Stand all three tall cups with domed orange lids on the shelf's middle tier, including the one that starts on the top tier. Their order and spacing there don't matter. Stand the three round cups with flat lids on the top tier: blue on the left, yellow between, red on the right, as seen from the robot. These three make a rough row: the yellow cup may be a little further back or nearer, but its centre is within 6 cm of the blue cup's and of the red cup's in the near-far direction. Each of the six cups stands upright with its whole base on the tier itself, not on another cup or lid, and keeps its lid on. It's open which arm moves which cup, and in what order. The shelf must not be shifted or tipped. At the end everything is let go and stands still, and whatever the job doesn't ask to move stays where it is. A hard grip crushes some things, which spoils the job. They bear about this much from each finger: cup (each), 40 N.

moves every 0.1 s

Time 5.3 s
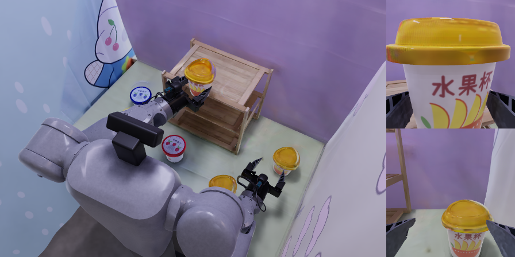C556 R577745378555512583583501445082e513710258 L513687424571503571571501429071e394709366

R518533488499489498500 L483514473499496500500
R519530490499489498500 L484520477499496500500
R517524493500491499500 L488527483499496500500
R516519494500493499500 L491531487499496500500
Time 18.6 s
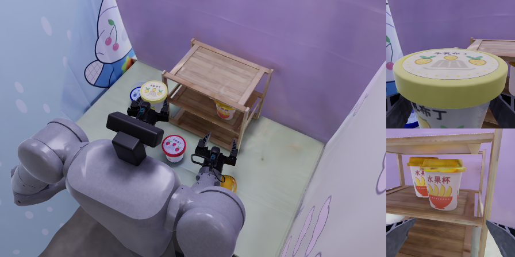C556 R532730398531509595595500469081e510711260 L473709430516515598599501484074e388711345

R497513463 L525469494501502498500
R497513463 L526469494501503498500
R497512463 L527471496500503498500
R496512463 L528471497500503498500e537516502
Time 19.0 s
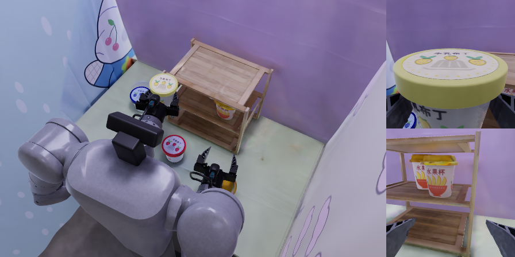C556 R531732385531509595595500469081e510703249 L483699428519515597598501480074e399716347

R496511463498501500500 L531474499501503498500e540515503
R496511463 L533477500501503498500
R495511463498502501500 L535482503500503499500
R495511463 L535484505500503498500
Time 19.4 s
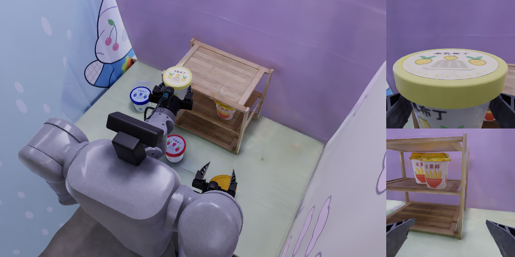C556 R530735371534509594594501466081e510694241 L495692429523515596597501477074e414721350

R494512464498501500500 L535487506501503498500
R495514464498501500500 L535489507501503499500
R495519465 L530493507
R496522466 L525494506500502499500
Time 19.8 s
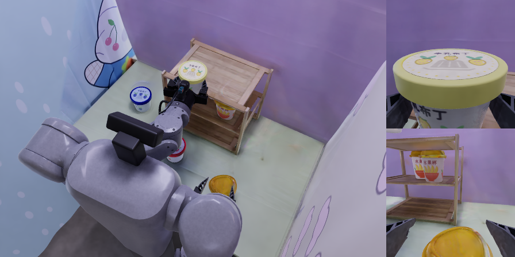C556 R529739358535509593594501465081e510686236 L507689433525514596597500475074e426721355

R496527470 L519496503
R496531474497499500500 L514496502500502500500
R498521484 L509497500
R500519489499498499500 L506497500
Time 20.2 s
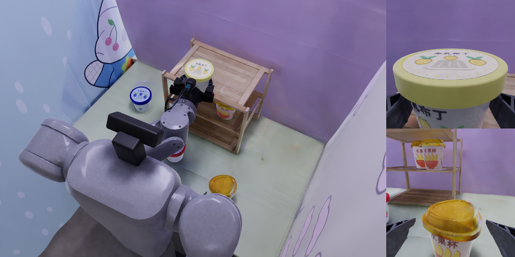C556 R527747350534510593594501466081e511685235 L511689434527515595596501473074e430721356

R500521490500497499500 L505498500
R500524490 L505498500
R500519494 L504497499
R500515496499498501500 L503497499
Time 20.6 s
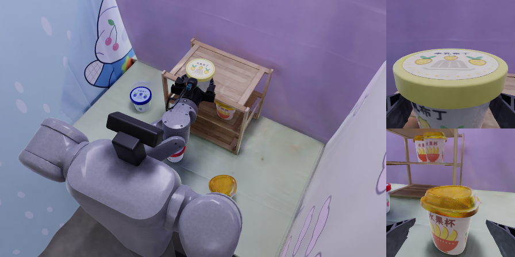C556 R528754347532510594595500468081e512688237 L512689434526515595596501473074e430721357

R499513496e507505502 L502497499
R499510497 L502497498
R499509497 L502497498
R500509497499499500500 L502498499
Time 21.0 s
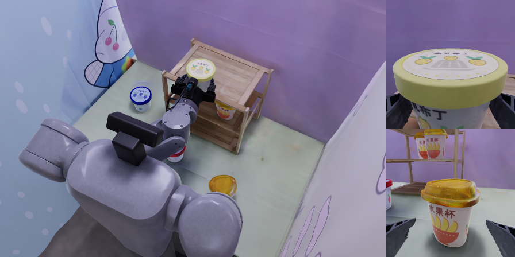C556 R528757346531510595595501469081e513689237 L512688434527514595596501473074e431721357

R500510497
R499509498
R499508498499499500500
R499505499
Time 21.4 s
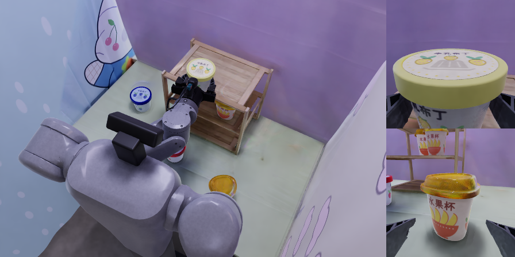C556 R528759345530510595595500470081e514690238 L512688434527514595596500473074e431721357

R499503499
R499503499
R499503499
R499503499
R500502499
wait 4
R503501511 L507501509500501500500
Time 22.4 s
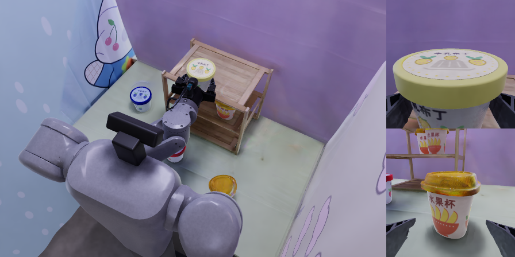C556 R528760346530511595595500470081e514691239 L513688434528514595596500472074e431720358

R507503522 L513503518
R510501531 L514503526501500500500
R510501533 L514503528501500499500
R509501530 L514503528500500500500
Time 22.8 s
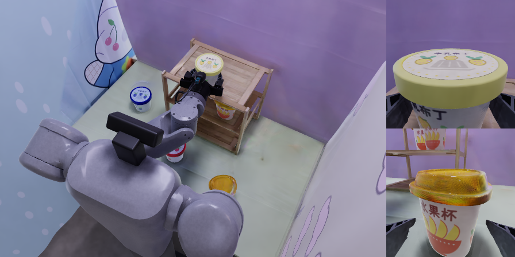C556 R531762357529511595596500471081e516697243 L520690443530514594595500470074e435718363

R508501527 L514503527500500500500
R506500521 L513501524
R504500515 L510501521500500500500
R502500507501500500486 L507501516
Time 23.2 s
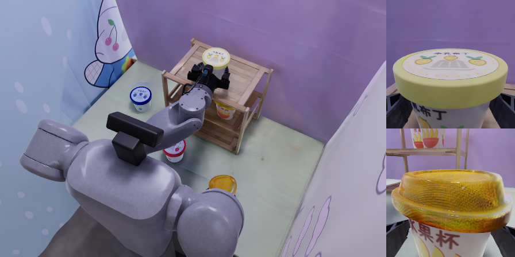C556 R533763364529511595596500471079e516701247 L526691451531514594595500469074e439716368

R500500503501500500486 L504502514
R500499501500500500492 L502505509
R500499501500500500495 L500507506
R500499500500500500495 L499508503
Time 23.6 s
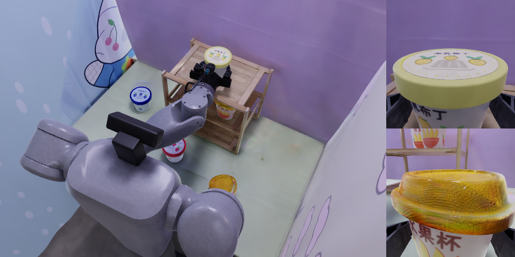C556 R533763364529511595596500471073e516701247 L527693454531514594595499469074e439715369

R500499500500500500495 L498508502
R500499500500500500505 L498506501500500501514
L498504500500501501508
L498502500500500501506
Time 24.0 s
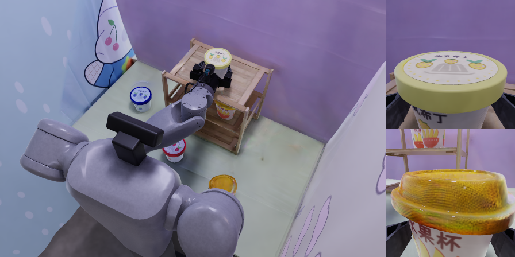C556 R533763364529511595596500471073e516701247 L527694454531513594595499468081e439716369

L498503501
L495503488
L491502475
L488502468
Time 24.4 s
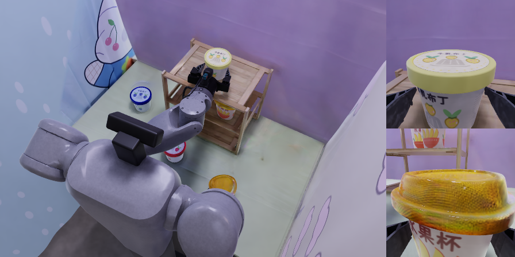C556 R533762364529511595596500471073e516701247 L525694448531513594595500469082e437717366

L485503468
L480503472
L475503475
L470504480
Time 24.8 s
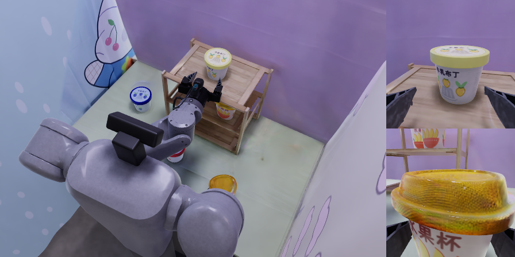C556 R533762364529511595596500471073e516701247 L517693437531513594595500469082e429720359

L468505482
R498489505 L466507486500499501500
R495478511500499500500 L466509488
R492473518501497500500 L465512491499498501500
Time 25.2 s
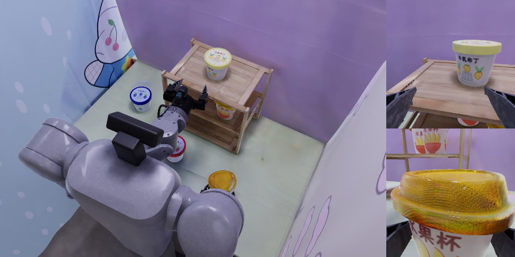C556 R532757367528511595596500472073e516700246 L505696431531513594595500469082e416720354

R490475521501496500500 L464514494499497501500
R486478525501495500500 L465518498500497500500
R485480528501494500500 L467521500500497501500
R485482529501493500500 L469524502500497502500
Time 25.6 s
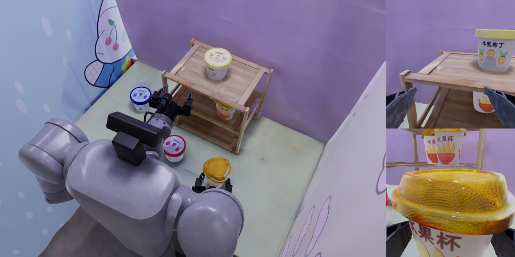C556 R526750377521512597598500479073e518702248 L492702430528513595596499472082e402718349

R486483530502494500500 L470524504500497501500
R485483530501494500500 L471527506500497501500
R484483530501494500500 L473529507499496502500
R483481530502494500500 L474530508499496502500
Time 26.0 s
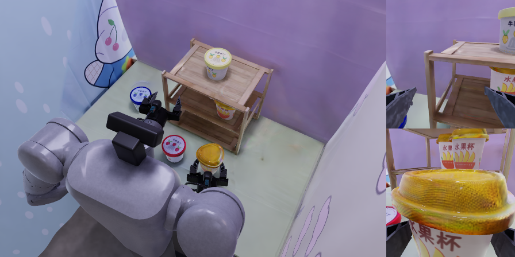C556 R520745388512512599599500488073e519706253 L482712432524513596597499476082e393714346

R483483529502494500500 L475529509500497501500
R483482529502494500500 L476530510500497502500
R483482529501495500500 L476530511500496502500
R482480528501495500500 L477530511500496501500
